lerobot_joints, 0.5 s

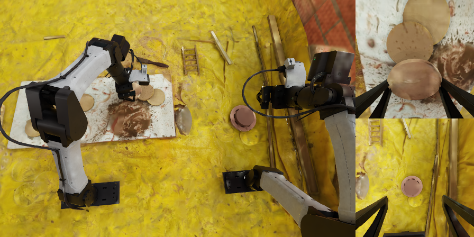R joints -13 68 66 -61 -5 -12, 273 -359 213, 46 -2 -89, 0 -100 2, 98. L joints -18 132 110 -70 9 65, 407 150 49, -10 -14 -99, -99 -13 11, 83. Camera 59 -8 719, 30 -5 -95, -8 -100 2
{"right_j1.pos": -13.1, "right_j2.pos": 67.8, "right_j3.pos": 66.0, "right_j4.pos": -61.1, "right_j5.pos": -4.9, "right_j6.pos": -12.2, "right_grip.pos": 99, "left_j1.pos": -17.7, "left_j2.pos": 132.4, "left_j3.pos": 110.1, "left_j4.pos": -70.5, "left_j5.pos": 9.4, "left_j6.pos": 64.8, "left_grip.pos": 85}

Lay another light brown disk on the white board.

{"right_j1.pos": -13.1, "right_j2.pos": 67.8, "right_j3.pos": 66.0, "right_j4.pos": -61.1, "right_j5.pos": -4.9, "right_j6.pos": -12.2, "right_grip.pos": 100, "left_j1.pos": -2.8, "left_j2.pos": 108.4, "left_j3.pos": 77.2, "left_j4.pos": -61.0, "left_j5.pos": 2.3, "left_j6.pos": 60.6, "left_grip.pos": 78}
